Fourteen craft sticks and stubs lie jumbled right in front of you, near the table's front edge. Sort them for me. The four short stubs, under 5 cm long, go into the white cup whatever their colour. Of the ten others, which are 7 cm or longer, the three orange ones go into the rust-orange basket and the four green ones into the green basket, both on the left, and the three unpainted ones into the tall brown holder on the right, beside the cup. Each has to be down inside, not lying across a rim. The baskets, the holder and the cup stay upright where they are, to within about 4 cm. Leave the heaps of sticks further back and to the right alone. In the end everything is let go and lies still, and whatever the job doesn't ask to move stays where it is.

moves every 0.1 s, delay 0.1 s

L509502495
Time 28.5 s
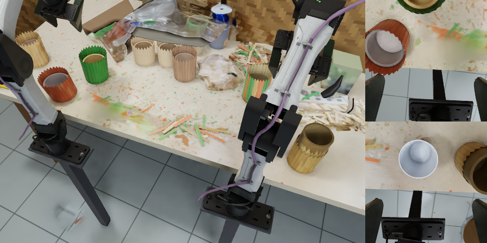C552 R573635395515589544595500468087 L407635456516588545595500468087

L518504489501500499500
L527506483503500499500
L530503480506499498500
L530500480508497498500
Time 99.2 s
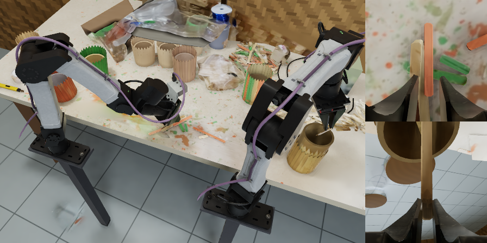C552 R598660371523597496597477506010 L496702415569558544555497417020

R505539507488500512490
R504539506488500512490
R503536504489500511490
R502532503491500509490
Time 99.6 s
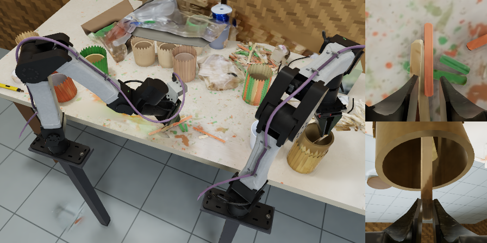C552 R600671372512598484599489508010 L496702415569558544555497417020

R500527502492500508490
R499524501493500507490
R498519500494500506490
R498514499495500505490
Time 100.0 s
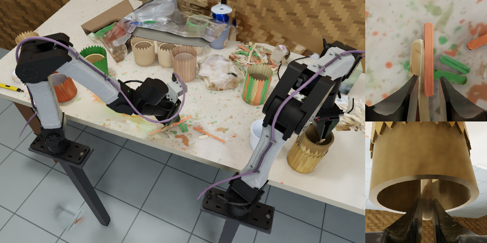C552 R601678373506597478600496509010 L495702415569558544555497417020

R497510499496500504514
R497509498496500504509
R497501498499500501507
R497493498501500499500
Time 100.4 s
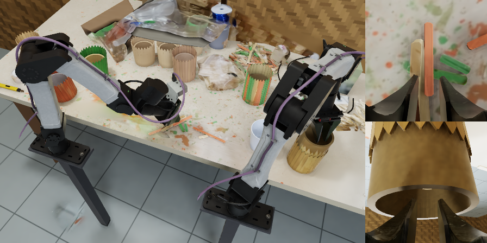C552 R601679373505597477600497509019 L495702415569558544555498417020

R496479497506500495500 L499500501
R495467496509500491500
R494467496509500491500
R494468495509500491507
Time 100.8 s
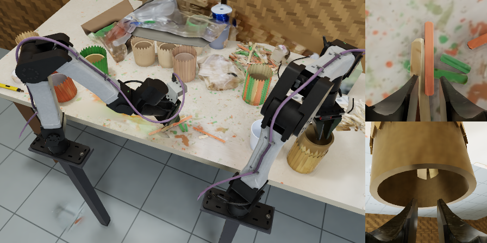C552 R601674373510598482599491508019 L495702415568558544555498417020

R494475495507500493507
R494478495506500494500
R494480495506500494500
R495486496504500496500
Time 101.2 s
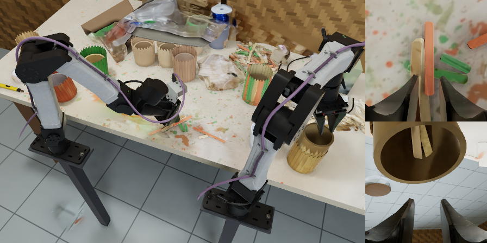C552 R600666372518598491598482507025 L495702415568558544555498417020

R495488496503500497500 L500499498499499500500
R495490496503500498500 L500499497
R495489496503500497500 L500499497499498501500
R494487495503500497500 L500499497
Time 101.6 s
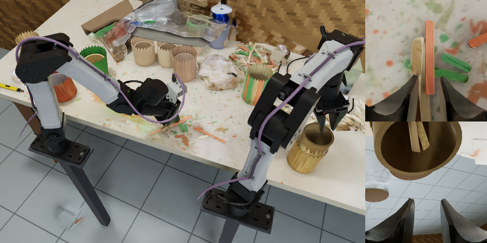C552 R600663372521597494598479507025 L495702415568559544555498417020

R494487495504500497500 L501498496499497500500
R494488495503500497500 L502496496499496499500
R495490496502500498500 L503496498499496498500
R495493497 L503495500499496498500
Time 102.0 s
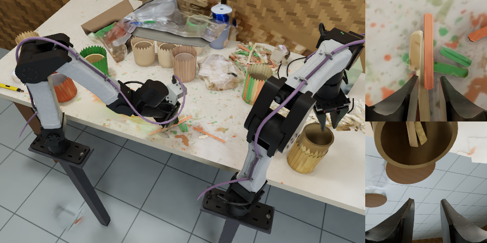C552 R599660371524597497597476506025 L494704414567561543555499417020

R496496497 L504494501500497498500
R496496497 L504494501500497498500
R496496497 L504494501500497498500
R495496497 L504494500500498498500
